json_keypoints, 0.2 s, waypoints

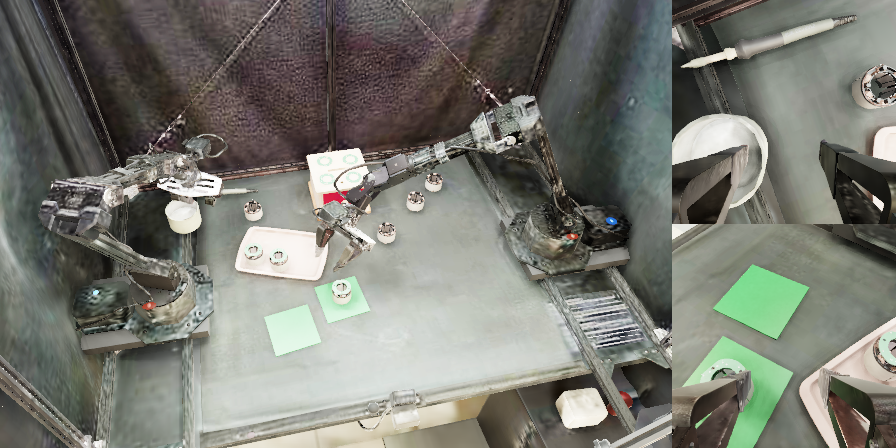R 10 95 90, -43 60 -68, 80 59 2, 52. L 247 374 99, 35 -14 -93, -37 -93 0, 53. Camera -703 218 1040, 65 -13 -75, -20 -98 0
{"right": {"points": [61.1, 22.9, 171.5, -19.0, 73.4, 89.5, 39.1, 116.3, 90.9]}, "left": {"points": [205.3, 390.1, 210.7, 233.7, 339.7, 99.4, 260.7, 407.5, 99.4]}}

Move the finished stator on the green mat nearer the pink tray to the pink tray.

{"right": {"points": [57.2, 10.4, 170.2, -28.6, 52.8, 89.1, 26.3, 100.9, 89.1]}, "left": {"points": [205.2, 390.2, 210.4, 233.6, 339.7, 99.1, 260.6, 407.5, 99.2]}}
